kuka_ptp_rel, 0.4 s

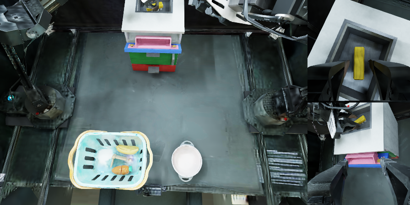R joints -1 -13 -9 -42 80 95, 140 -99 428, 66 43 -62, 5 -85 -53, 49. L joints 39 19 -31 -9 72 18, 316 23 277, 18 -47 -87, -94 -35 0, 34. Camera -244 3 777, 34 2 -94, 3 -100 -1

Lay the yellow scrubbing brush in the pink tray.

R: GRIP(49.6)
L: PTP_REL {A1 0.07, A2 0.11, A3 -0.64, A4 0.05, A5 0.46, A6 0.02}
L: GRIP(0.0)
